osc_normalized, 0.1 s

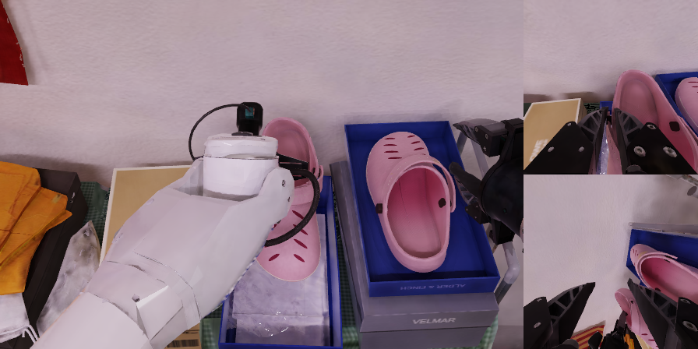R 650 -194 316, 88 29 -37, -36 -7 -93, 60. L 724 52 203, 72 -5 -70, -6 -100 1, 14. Camera 177 40 861, 62 0 -78, 1 -100 0

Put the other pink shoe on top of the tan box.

[0.000, 0.000, 0.000, 0.000, 0.000, 0.000, -0.36, -0.014, 0.088, -0.001, -0.004, 0.028, -0.004, 1.00]
